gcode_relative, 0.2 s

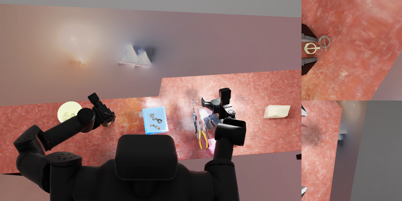R 470 -329 139, 80 21 -57, 27 -96 2, 107. L 330 223 14, 0 -1 -100, 61 -79 1, 30. Camera 1 -10 1259, 35 0 -94, 4 -100 1

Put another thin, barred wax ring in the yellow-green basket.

T2 G91 G1 X0.0 Y0.0 Z0.0 A0.0 B0.0 C0.0 S13.4
